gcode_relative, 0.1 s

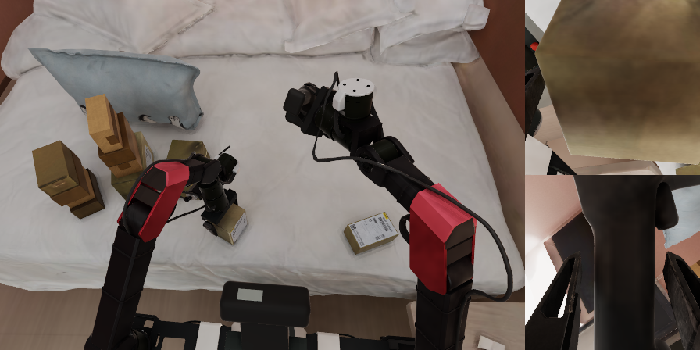R 507 -48 431, 81 51 -27, -50 37 -79, 44. L 344 147 91, -10 -13 -99, 90 -43 -3, 100. Camera 3 -6 919, 52 6 -85, 8 -100 -2

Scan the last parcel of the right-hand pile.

T1 G91 G1 X0.0 Y0.0 Z0.0 A0.0 B0.0 C0.0 S0.0
T2 G91 G1 X-1.2 Y-2.6 Z9.7 A3.4 B-1.3 C-0.1 S101.0
